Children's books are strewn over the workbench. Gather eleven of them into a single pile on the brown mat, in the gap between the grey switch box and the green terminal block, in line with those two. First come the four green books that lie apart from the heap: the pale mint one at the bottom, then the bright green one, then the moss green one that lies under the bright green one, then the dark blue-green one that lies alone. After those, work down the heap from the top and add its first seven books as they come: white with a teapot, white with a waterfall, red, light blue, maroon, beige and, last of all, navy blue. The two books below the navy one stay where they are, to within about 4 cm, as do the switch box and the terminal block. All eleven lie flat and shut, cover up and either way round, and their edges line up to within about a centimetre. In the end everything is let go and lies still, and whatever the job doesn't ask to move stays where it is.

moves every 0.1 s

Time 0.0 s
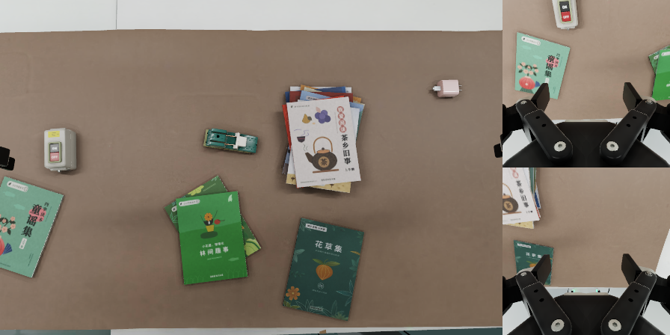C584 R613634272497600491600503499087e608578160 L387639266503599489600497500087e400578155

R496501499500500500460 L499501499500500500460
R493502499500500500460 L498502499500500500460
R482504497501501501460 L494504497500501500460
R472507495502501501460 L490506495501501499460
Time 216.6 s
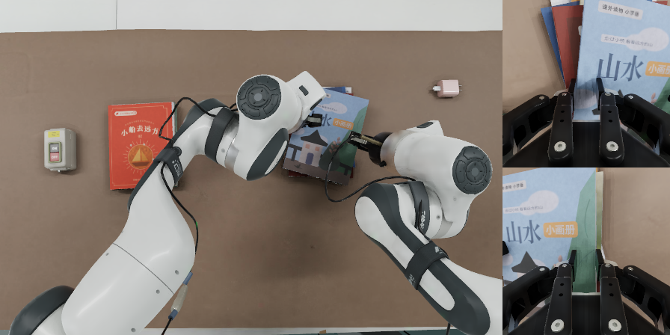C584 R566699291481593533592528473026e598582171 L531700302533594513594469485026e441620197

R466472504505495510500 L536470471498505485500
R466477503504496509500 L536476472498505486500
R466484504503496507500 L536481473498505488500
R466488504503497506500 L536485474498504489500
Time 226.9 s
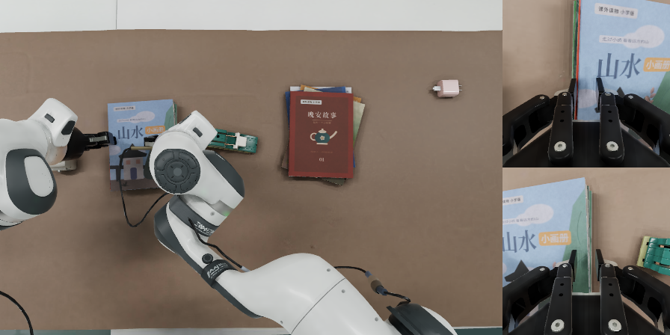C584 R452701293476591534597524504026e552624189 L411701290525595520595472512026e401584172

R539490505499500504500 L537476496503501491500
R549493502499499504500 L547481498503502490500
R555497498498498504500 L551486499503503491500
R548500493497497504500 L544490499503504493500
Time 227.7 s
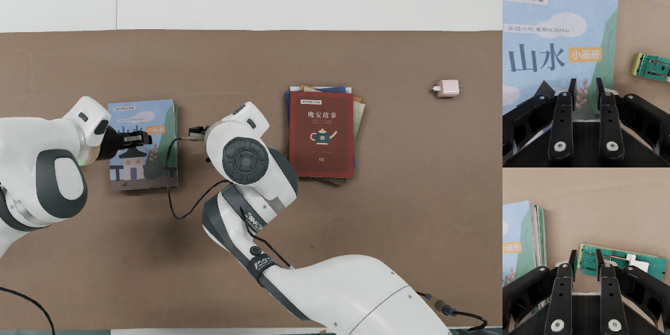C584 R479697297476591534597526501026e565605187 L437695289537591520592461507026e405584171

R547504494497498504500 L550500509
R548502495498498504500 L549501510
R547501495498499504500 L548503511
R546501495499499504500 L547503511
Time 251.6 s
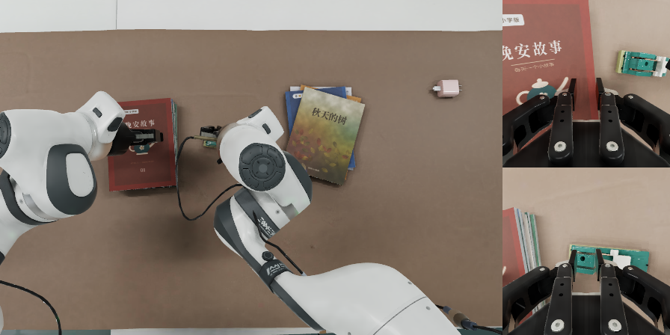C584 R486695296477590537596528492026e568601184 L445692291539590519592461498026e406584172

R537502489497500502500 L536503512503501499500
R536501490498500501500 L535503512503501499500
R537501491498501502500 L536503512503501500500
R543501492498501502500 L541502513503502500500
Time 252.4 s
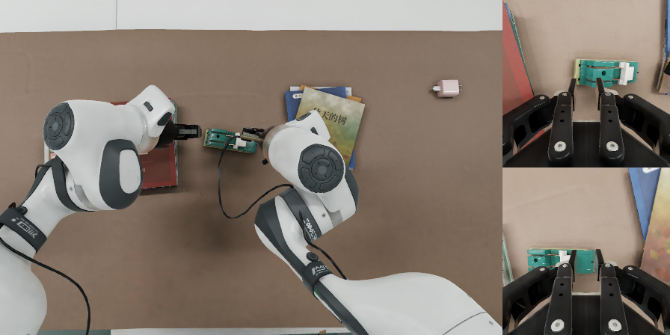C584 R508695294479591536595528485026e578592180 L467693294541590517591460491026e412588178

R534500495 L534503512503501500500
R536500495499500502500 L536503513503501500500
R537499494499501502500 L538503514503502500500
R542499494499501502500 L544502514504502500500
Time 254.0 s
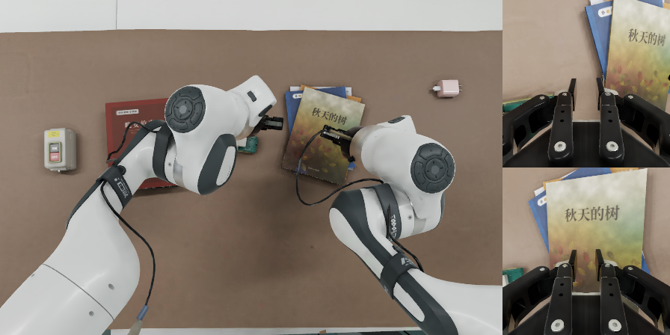C584 R552695294484592535592527471026e593583173 L512694301540590517591464479026e428603191

R539507496498502498500 L543510512502501506500
R538509497497502497500 L542513511503501507500
R532510496497501497500 L535514511503501506500
R526512497497500496500 L529516512503500506500
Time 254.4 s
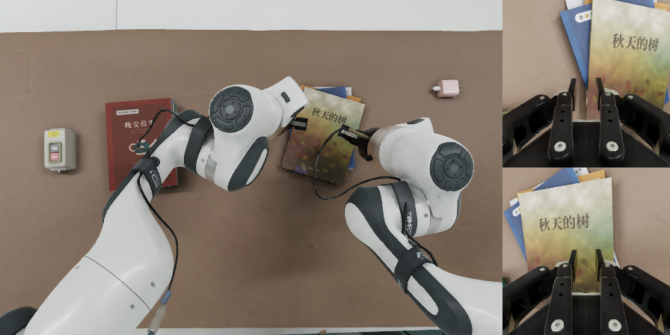C584 R563698293487593534591525466026e595583172 L524697302534592518593471477026e436611193

R520513497497499496500 L522516511502499506500
R516514498497499496500 L517514511502499506500
R513513499498500497500 L514511509502499505500
R509514501498500497500 L510510508502499505500
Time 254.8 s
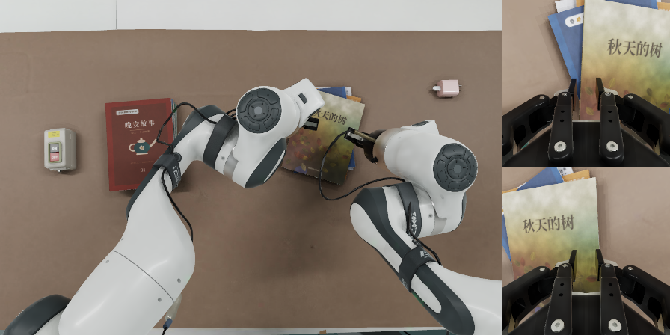C584 R567700292490594533591522465026e595583173 L528701303529594519594476477026e441617195

R507515502498500497500 L507509506502499504500
R505515504498500497500 L504509505502499504500
R503516505498501497500 L503509505502499504500
R503516505498501497500 L502509504502499504500
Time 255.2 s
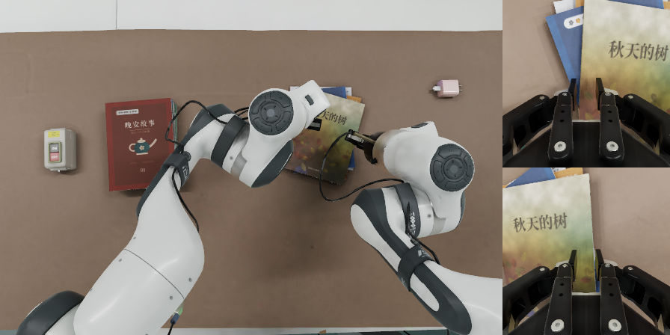C584 R568703291492595531591519465026e595583173 L530704304524595521595480477026e444621195

R502516506498501497500 L502509503501499504500
R501512507 L503506503501499503500
R500509507 L502504503
R499507508 L502502503
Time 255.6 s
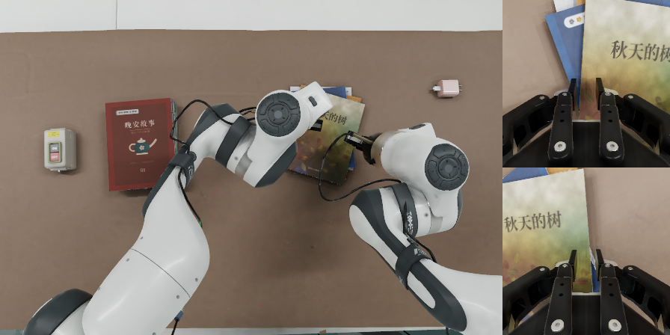C584 R569705291493595530591518464026e594584174 L530706304522595521596483478026e445623196

R499506508 L501501503
R499506508 L501501502
R499505508 L501501502
R498505508 L501501501
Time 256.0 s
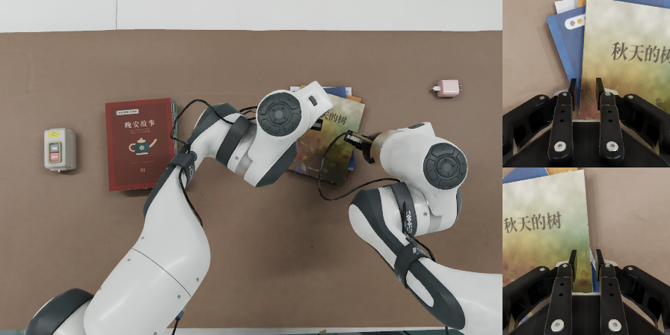C584 R569706291494595530592517464026e594584175 L530706304521595521596483478026e445623196

R499504507
R499503504
hold
hold
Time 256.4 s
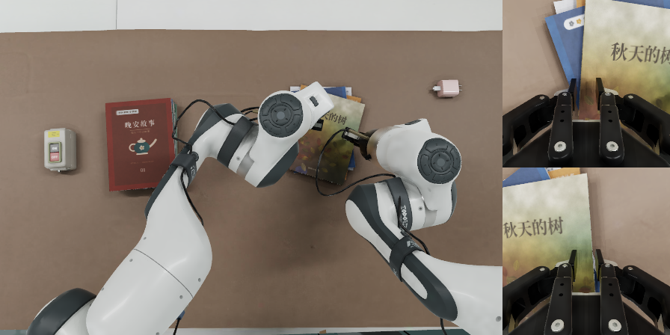C584 R569707293495595530592517464026e593586177 L530706304521595522596484478026e446623196

R500498498
R500498497
R500498497
R500498497
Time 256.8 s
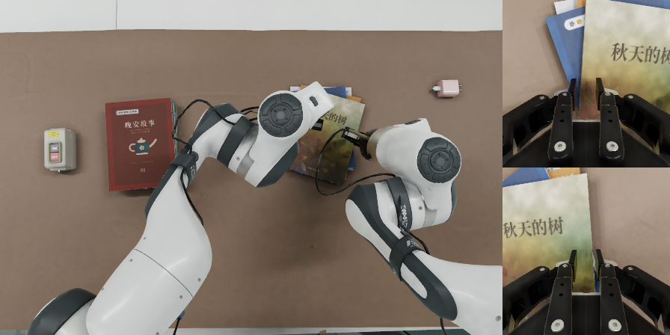C584 R569707293495595530592517464026e593586177 L530706305521595522596484478026e446623196

R501498498
R501498498
R500498498
R500498498
R500498498
R500498498
R500498498
R500498498
R500499498
R500500498
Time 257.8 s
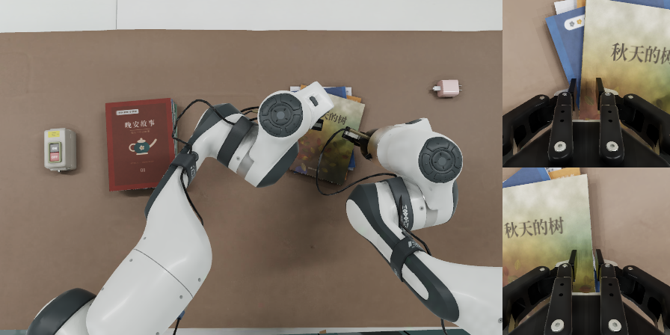C584 R569706293495595530592517464026e593585177 L530706305521595522596484478026e446623196

R500501498
R500501498
hold
hold
hold
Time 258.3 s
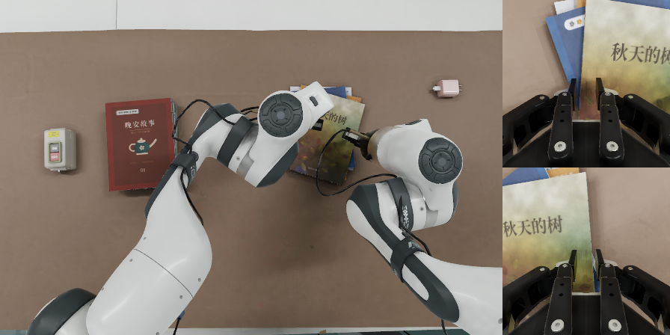C584 R569707293495595530592517464026e593585177 L530706305521595522596484478026e446623196

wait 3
R500502500 L500501499
R501504499 L500503499
R501505499501499500500 L500504498
R500506500 L500506497500499499500
R500506501 L500507498
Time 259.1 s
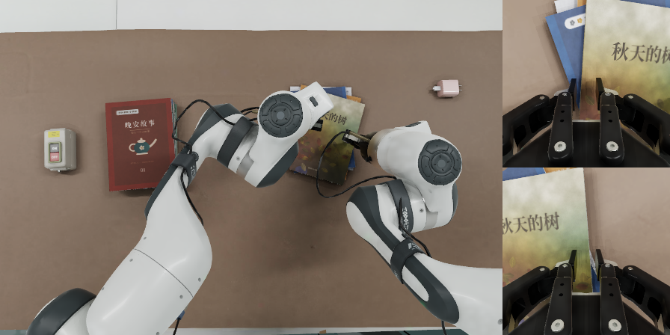C584 R569708292495596529592516463026e593585176 L530707304521595522596484478026e446623196

R499506502 L501508498
R499506503 L501507499
R499507504 L502507499
R498508505 L502507500
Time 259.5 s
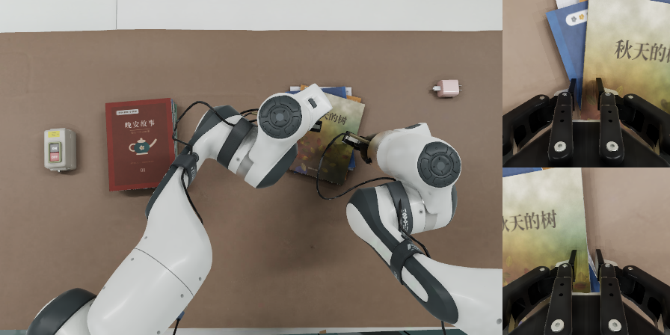C584 R569709291495596529592516463026e593585176 L530708304521595521596484479026e446623196

R498508505 L502507500
R498509506 L502508500
R498510506 L503508501
R496510507 L505507500
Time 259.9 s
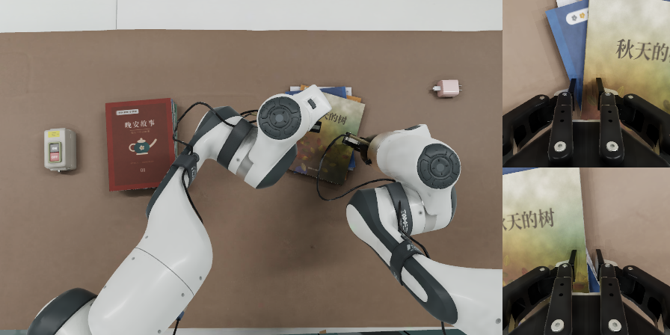C584 R569709290495596529592516463026e593585176 L529709304521595521596484479026e446624196

R493511509 L507508499
R491511510 L509508499
R490511511 L511508498
R489512511502499501500 L512509497
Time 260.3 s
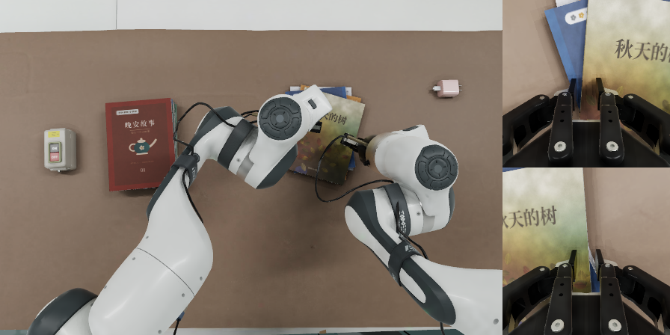C584 R568709290495595529592516464026e593585176 L530709304521595521596484479026e446624195

R489513512 L514509497500500498500
R489513513 L514510497
R489512513 L515510498
R488512513501500502500 L515510498
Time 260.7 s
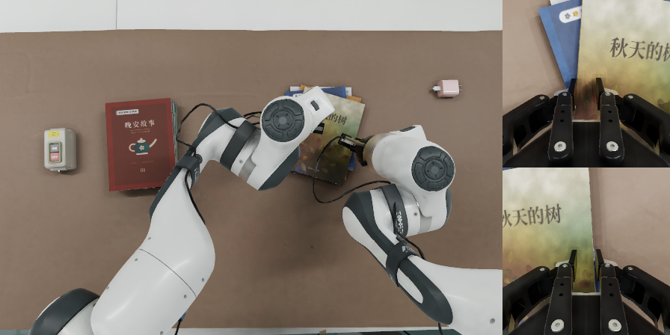C584 R567710290494595530592517465026e593585177 L531709303521595522596483479026e446624195

R487512514 L516510497500501498500
R486512514 L517510497
R485512515 L518510496
R485512515 L518510496
R485512515 L518510496
R485512515 L518510495
R485512515 L518510495
R485512515 L518510495
R485512515 L518510495
R485512515 L518510495
R485512515 L518510495
R482508515502499503500 L522507493499501495500
R479505515503499505500 L525504491499502494500
R476498515504498507500 L528498488498503491500
R473490516505497508500 L531491486498504488500
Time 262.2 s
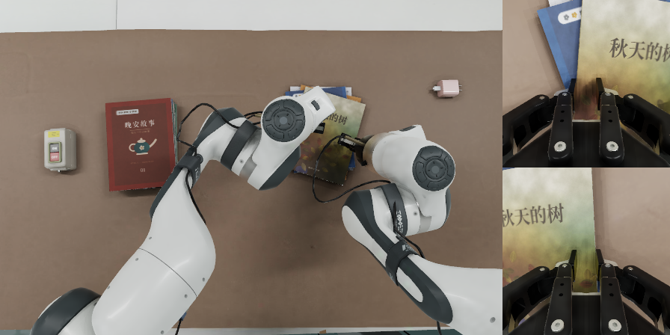C584 R567710290493595530592518465026e593586177 L532709303521595522596483479026e447624195

R470481515506496510500 L534483483497505484500
R467472514507495511500 L537475480496506481500
R467464512507495512500 L536467478496506481500
R467458510508495513500 L535461475495507481500
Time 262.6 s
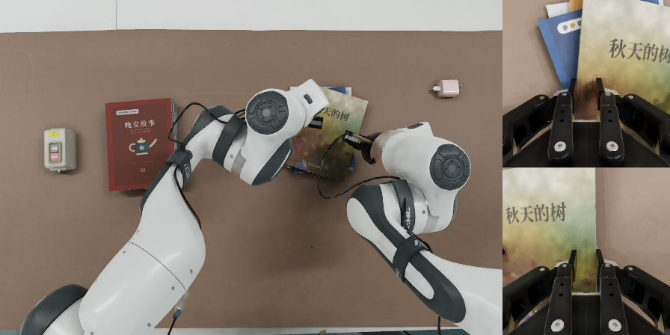C584 R567705292486594532591524467026e595584175 L532705306531593521594474478026e443623197

R467458508507496512500 L535459472496507483500
R468459506506496511500 L535460471496507484500
R467464505505496509500 L535464470496506486500
R467468505504496508500 L535469470496506487500
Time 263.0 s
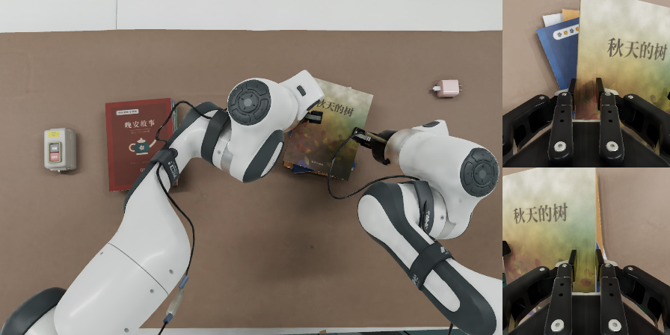C584 R567696292480591536590531470026e598582171 L532697306538591519591467476026e440619197

R467475505503496507500 L535475471496505489500
R467480505502497506500 L535479471496505490500
R467485505502497506500 L535484471496505491500
R466489505502497505500 L534487471496505491500
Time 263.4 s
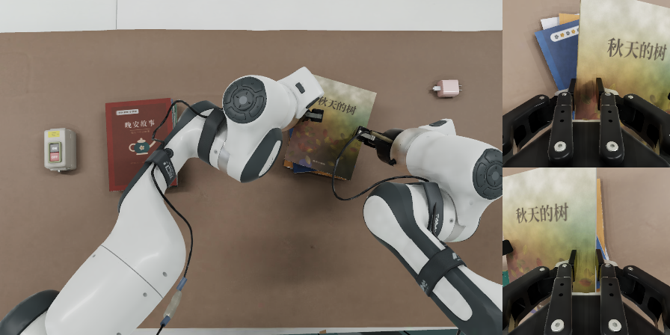C584 R567692292479591536590533470026e599581168 L532694306540590519591465476026e438617197

R466491506502497505500 L534489471496505492500
R466491506502497505500 L534489471496505492500
R466491506502497505500 L534488471496505492500
R466491506502497505500 L534488471496505492500
R466491506502497505500 L534488471496505492500
R466491506502497505500 L534488471496505492500
R463491506502497505500 L531488471496505492500
R460491506502497505500 L528488471496504492500
R451491506502496505500 L519488470496504492500
R443491506502495505500 L511488470497503492500
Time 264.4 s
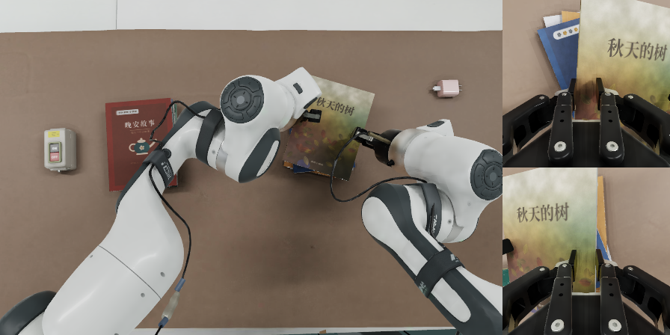C584 R565693292478591536590533471026e599581168 L530694305539590518591465477026e437616196

R432490506503495505500 L499487470497502492500
R424490508503495505500 L491487470498501492500
R419491509503495505500 L484487469498500492500
R417492511504495504500 L481487467498500492500
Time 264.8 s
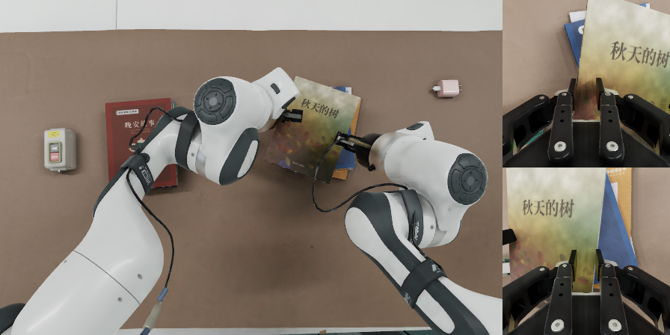C584 R553691289476590535591534476026e597581168 L519694305539590519591464479026e432609194

R425495514504496504500 L488487466498500493500
R425498516504496503500 L487488467498500493500
R425500518504496503500 L487488468499500493500
R424501518504496504500 L486488470499500493500
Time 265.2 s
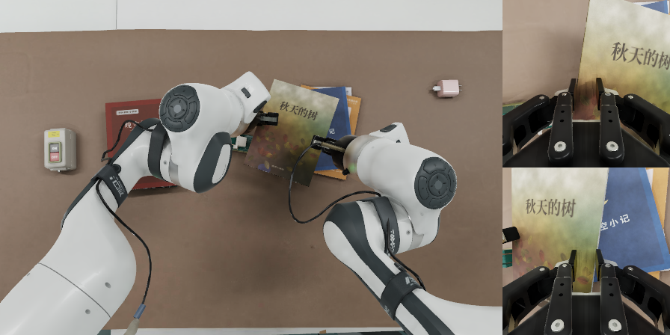C584 R540690288475590535592534480026e594581168 L506694303539590520592464483026e426602190

R420502518504496504500 L483488470499500493500
R419502518504495504500 L482487470499500494500
R418501518504496504500 L482487471500499494500
R417501518504495504500 L481487471500499494500
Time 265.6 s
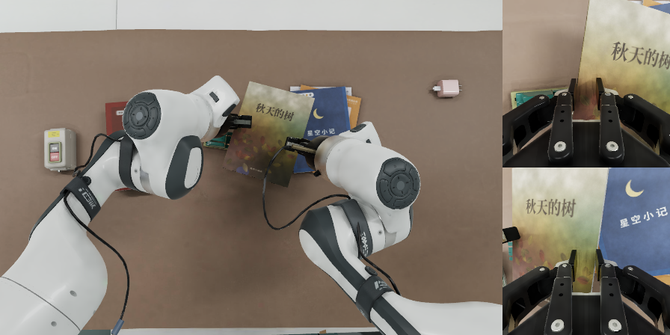C584 R526690288474590535593533484026e590583171 L492694301538590521592464487026e420596186

R417502517504496505500 L482487472500499494500
R431502517504497505500 L497487473499501494500
R432502516503497505500 L498487473499501494500
R430501516504497505500 L497487474500500494500
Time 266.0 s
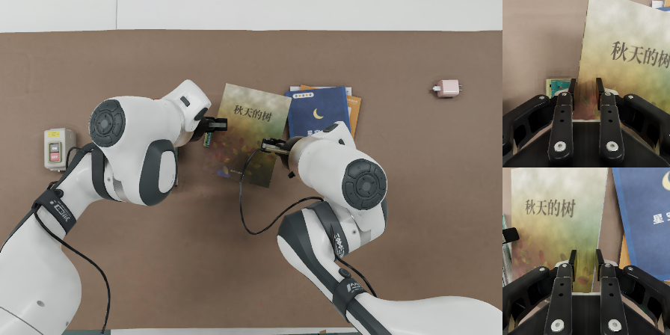C584 R514690288472589535593534488026e585586174 L479694299537590522593464490026e416592182

R424501515504496505500 L491488474500500494500
R418501514503496505500 L486488474500499494500
R430502514503497505500 L498488476500501494500
R429502514503497505500 L497488476500500494500
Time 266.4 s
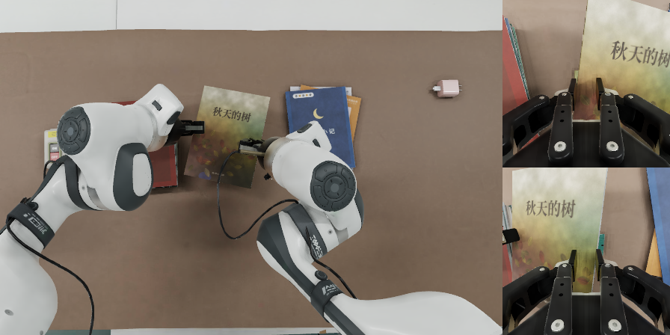C584 R502690287471589535594534492026e581589176 L466694297537590524593464493026e412589178

R428502513503497505500 L497488477500500494500
R423501512503496505500 L492488477500500494500
R417501511502496505500 L487488477500500495500
R429502512502497505500 L499487479500501495500
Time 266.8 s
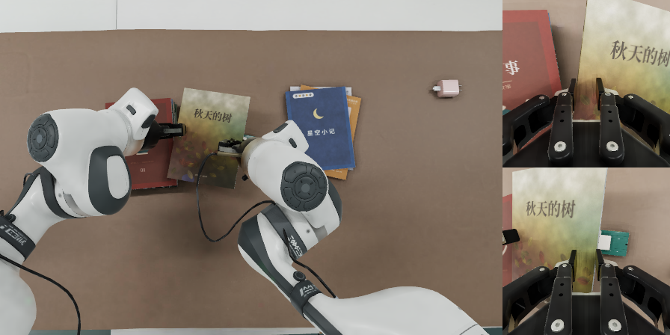C584 R492690287470589535594534495026e577591178 L456694296537590525593463496026e409586176

R428502512502497505500 L498488479500500495500
R428503511503497505500 L498488479500500494500
R422502510503496505500 L493488479500500494500
R417503509503496506500 L487488479500500494500
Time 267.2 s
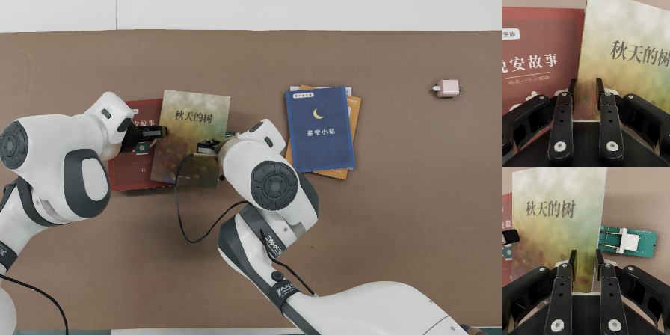C584 R480690287469589534594534499026e572596181 L443694294535590526593463499026e407584172

R429503509502497506500 L500487480500501495500
R432504509502497506500 L503487480499501495500
R431504509502497506500 L502487481499501494500
R426503508503496506500 L496488480499501494500
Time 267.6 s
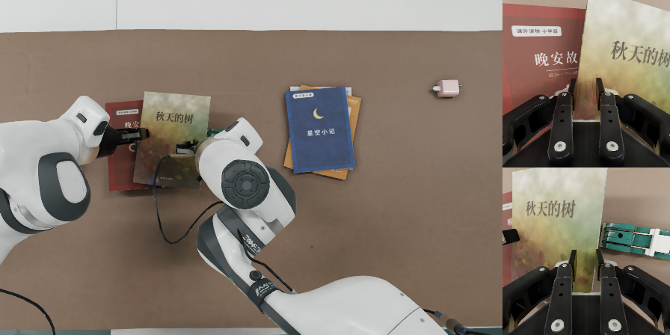C584 R470690287468588534594534502026e567600183 L434693293534590528593464502026e405583170

R427504507502497506500 L498488480499501494500
R428505506502497506500 L499489480499501494500
R433506506502497506500 L504489482499502493500
R438505507502497506500 L509489483499502493500
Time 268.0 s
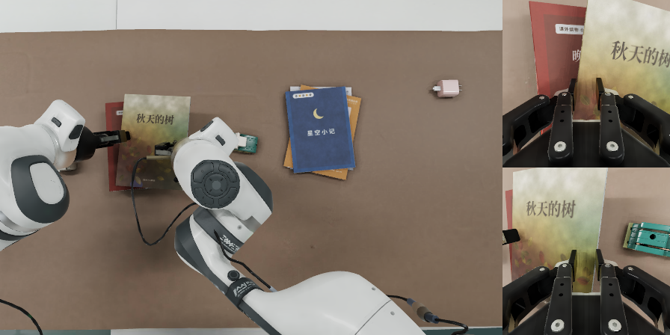C584 R458690287467588533594533506026e561607185 L421694291533590529593464506026e403582168

R445505506502498506500 L517488484499503493500
R449505506502499506500 L521488484499503493500
R453506505502499507500 L524488484499504493500
R455506504502499507500 L526489484499504493500
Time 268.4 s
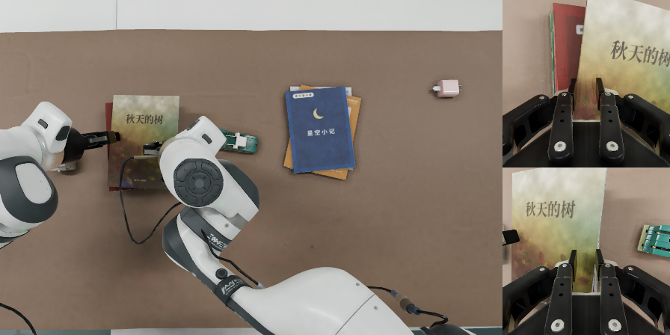C584 R452691287466588533594533507026e558611186 L415694291532590530593464508026e402582167

R456506503502499507500 L527489485499504493500
R457505502501499507500 L529489485499504493500
R458505502501499507500 L529489485499504493500
R458506502501499507500 L530490485500504493500
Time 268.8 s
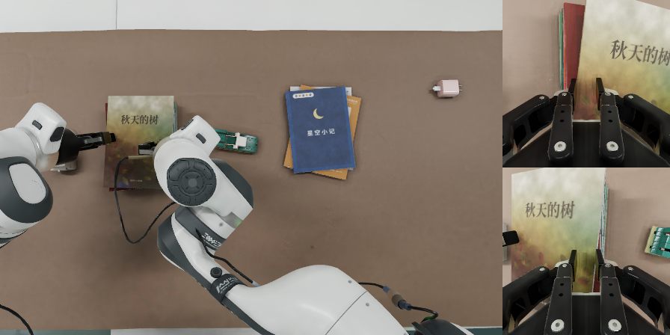C584 R450691287466588533594533508026e557614187 L413695291532590530593465508026e401582167

R460506502501499507500 L532490486500504493500
R463507501501499507500 L534490486500505493500
R465506501501499507500 L536489487500505493500
R466505500501500507500 L538488488500505493500
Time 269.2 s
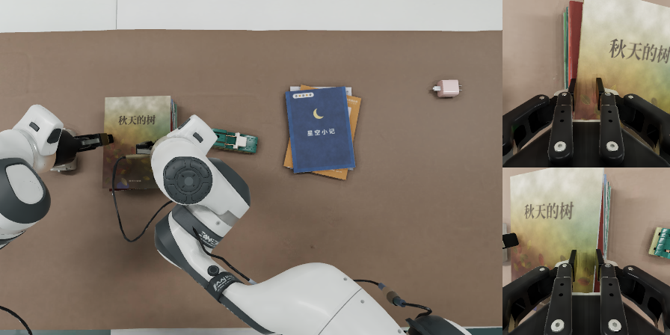C584 R448692288466588533594533508026e556616187 L411695290532590530593464508026e401582167

R466504500501500507500 L538488488500504493500
R467503499501500507500 L539488488500504493500
R467503499501500507500 L539488488500504493500
R467503499501499507500 L538487488500504493500
R466503499501499507500 L538487489500504493500
R466503499501499507500 L538487489500504493500
R466503499501499507500 L538487489500504493500
R467504499501500507500 L538488489500505493500
R467505500501500507500 L539488488500505493500
R466507501501500507500 L539488488500505493500
R466511503501499507500 L538490487500504493500
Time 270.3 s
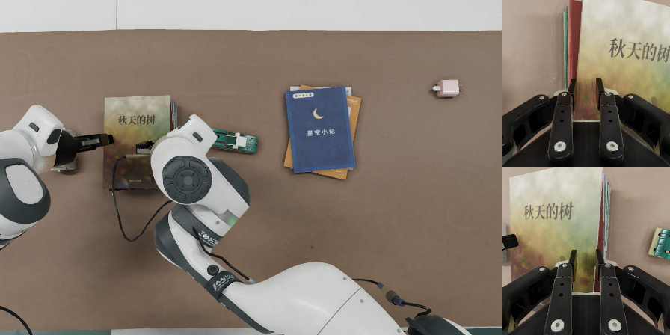C584 R448693288466588533594533508026e555616188 L411696290532590530593464508026e401582167

R466514504501499507500 L538491487500504493500
R466517504501499507500 L539493487500504494500
R466518504501499507500 L539494488500504494500
R466514503501499508500 L539492490500504494500
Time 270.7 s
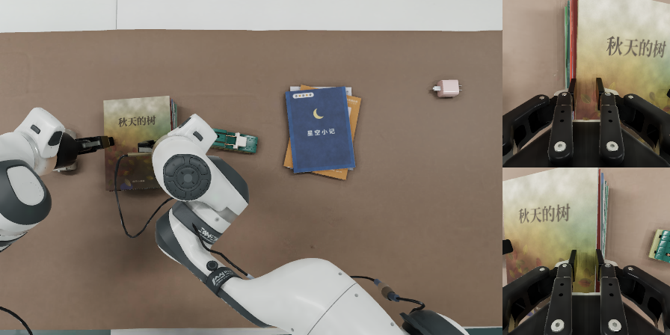C584 R448696289467589533594532508026e554618188 L411697288532590529593464509026e401582167

R466512502502499508500 L539494491501504494500
R466511501502499508500 L539495492501504494500
R466508501502499509500 L539495493501504494500
R466508501502499509500 L539497494501504494500
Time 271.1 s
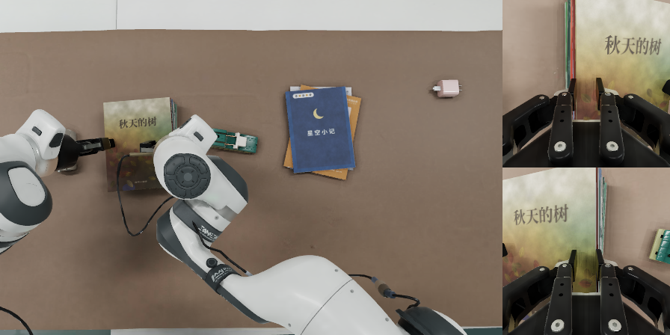C584 R448699290468589532595531508026e554620189 L411698287533590528593464509026e401582167

R465508501502499509500 L538498495501504494500
R465507501502499509500 L538498496501504494500
R465506501502499509500 L538498496502504494500
R465504501502499509500 L538497497502504494500
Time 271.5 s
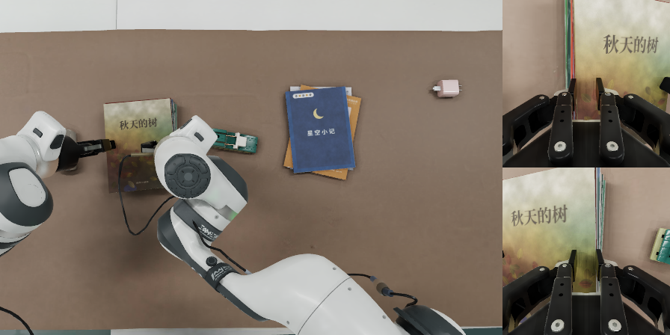C584 R449701290468589532595531508026e554621189 L411699287533590528593463508026e401582167

R465502501502499509500 L538496498501504494500
R465502501502499509500 L538496498501504495500
R465502500502499509500 L538496498501503495500
R465502500502499509500 L538496498501503495500
R465502500502499509500 L538496498501504495500
R465502500502499509500 L538496498501504495500
R465502500502499509500 L538496498501504495500
R465501500502499509500 L538495498501504495500
R465500500502499509500 L538494498501504495500
R465499500502499509500 L538492498501504495500
R465497500502499509500 L538490499501504495500
R465496500502499509500 L537489501501504495500
R464496499502499509500 L537488502501504495500
R464497499502499509500 L536489502501504495500
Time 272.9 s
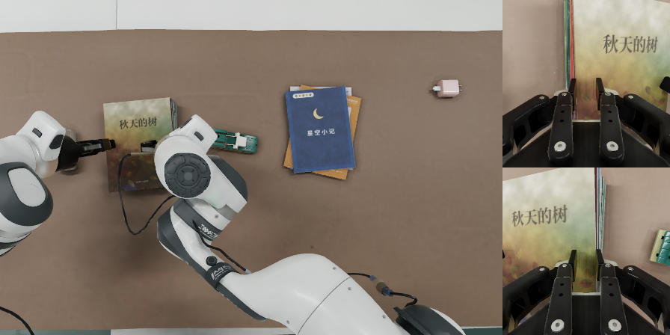C584 R448700290468589532595531508026e554621189 L411698287533590529593463508026e401582167

R464498498502499509500 L536490502501504495500
R464500497502499509500 L536493501500504495500
R464502497502499509500 L536494501500504495500
R464503497502499509500 L536496501500504495500
R464504497502499509500 L536498501500504495500
R464504497502499509500 L536498501500504495500
R464504497502499509500 L536499501500504495500
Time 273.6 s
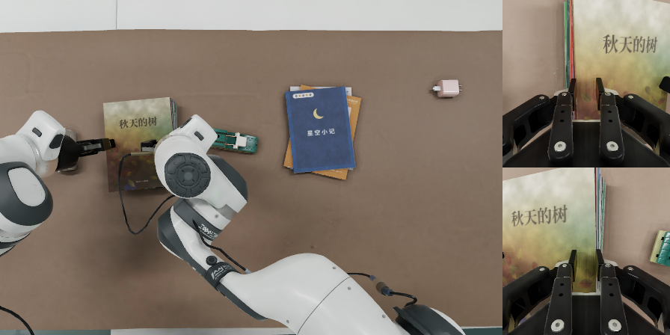C584 R448701290468589533595531508026e554621189 L411698287533590529593463508026e401582167

R464503497502499509500 L536498501500504495500
R464502497502499509500 L536498501501504495500
R464502497502499509500 L536497502501504495500
R464502497502499509500 L536497502501504495500
R464502497502499509500 L536497502501504495500
R464502497502499509500 L536497502501504495500
R464502497502499509500 L536497502501504495500
R464502497502499509500 L536497502501504495500
R464501497502499509500 L536497502501504495500
R464501497502499509500 L536496502501504495500
R464500496502499509500 L536495502501504495500
R464498496502499509500 L536494503501504495500
R464498495502499509500 L536493504501504495500
R464497493502499509500 L536493505501504495500
R464498493502499509500 L536494506501504495500
R464498492502499509500 L536494506501504495500
R464499492502499509500 L536496506500504495500
R464500492502499509500 L536498506500504495500
R464500492502499509500 L536499506500504495500
R464501492502499509500 L536501505500504495500
R464501492501499509500 L536501505500504495500
